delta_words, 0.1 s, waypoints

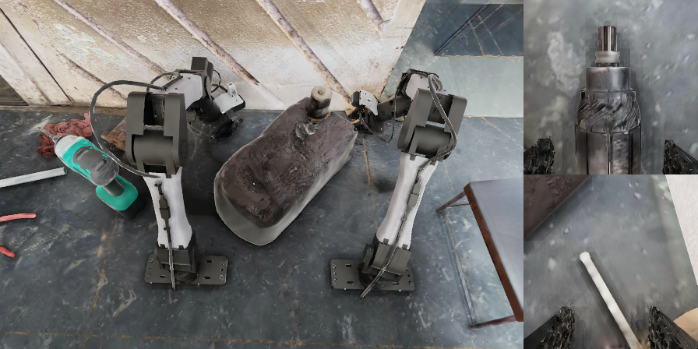R 276 821 618, -72 68 13, 15 -4 99, 46. L -125 801 591, 25 95 18, 57 0 -82, 65. Camera 842, -1 88 47, 100 1 0

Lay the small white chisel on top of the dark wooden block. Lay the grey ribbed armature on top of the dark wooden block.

R left 2 down 11 away 2 tipaway 1 cw 1 close 26 L down 14 near 3 ccw 2 close 19
